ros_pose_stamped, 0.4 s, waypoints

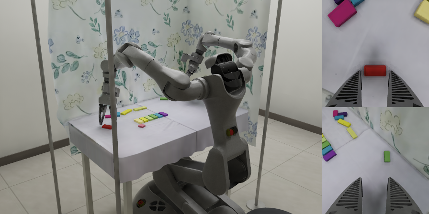R 604 -367 131, 28 32 -91, 76 -65 0, 71. L 562 270 28, -7 16 -99, -89 -45 0, 77. Camera -963 1163 765, 72 -61 -34, -65 -76 0
right_pose: {position: {x: 0.6040, y: -0.3670, z: 0.1315}, orientation: {x: -0.888, y: -0.406, z: -0.196, w: 0.089}}
right_gripper: {position: 0.0705}
left_pose: {position: {x: 0.5616, y: 0.2704, z: 0.0280}, orientation: {x: -0.849, y: 0.522, z: 0.072, w: 0.047}}
left_gripper: {position: 0.0766}

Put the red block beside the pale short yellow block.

right_pose: {position: {x: 0.6040, y: -0.3672, z: 0.1314}, orientation: {x: -0.888, y: -0.406, z: -0.196, w: 0.089}}
right_gripper: {position: 0.0712}
left_pose: {position: {x: 0.5616, y: 0.2688, z: 0.0217}, orientation: {x: -0.849, y: 0.521, z: 0.075, w: 0.046}}
left_gripper: {position: 0.0399}
